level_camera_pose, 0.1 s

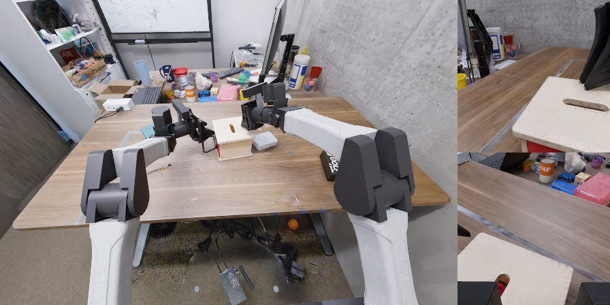R 64 420 555, -52 46 72, 80 -1 59, 20. L -90 445 560, 82 8 56, 56 5 -83, 64. Camera 542, -1 73 69, 100 1 0
R516605389448546572580499559020 L478611390582508556556505417064

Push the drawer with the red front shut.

R515608388448548571581500559020 L482618389583510554555500416065
